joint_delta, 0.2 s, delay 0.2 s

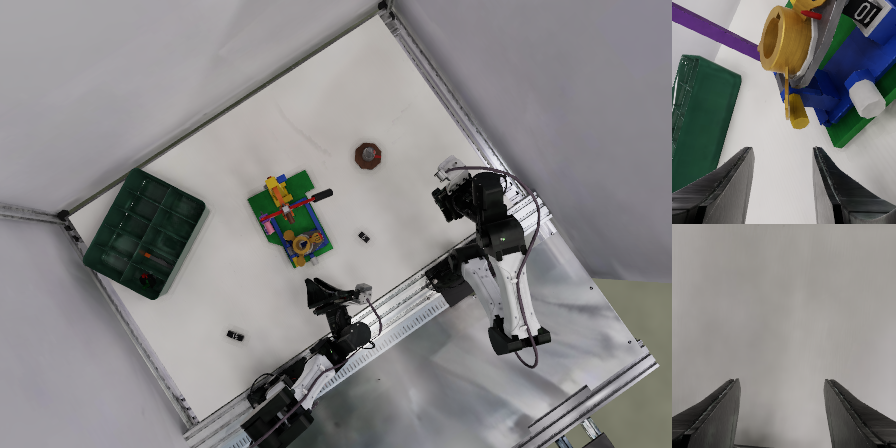R joints -19 46 58 -63 -16 -20, 189 -334 220, 66 6 -75, 10 -100 1, 49. L joints -83 88 22 35 -65 28, 192 60 109, 94 -26 -20, -31 -51 -80, 31. Camera 205 -15 1425, 6 -4 -100, -56 -83 0

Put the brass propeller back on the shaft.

L526538472619522551501
